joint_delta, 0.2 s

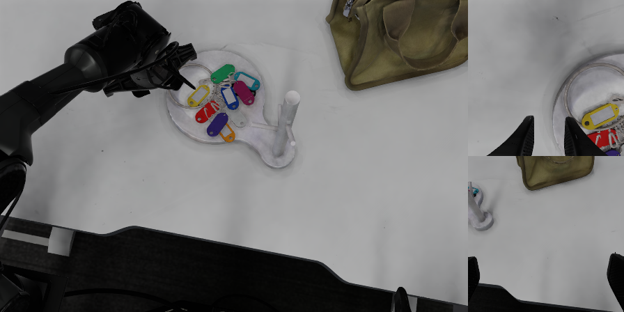R joints 1 -1 -26 10 64 -5, 104 -268 231, 84 18 -52, 16 -98 -8, 99. L joints -24 107 -78 9 58 -66, 364 175 100, 14 7 -99, 60 -80 3, 23. Camera 26 -25 938, 28 6 -96, 20 -98 0

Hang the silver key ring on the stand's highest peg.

L492529475499515479499
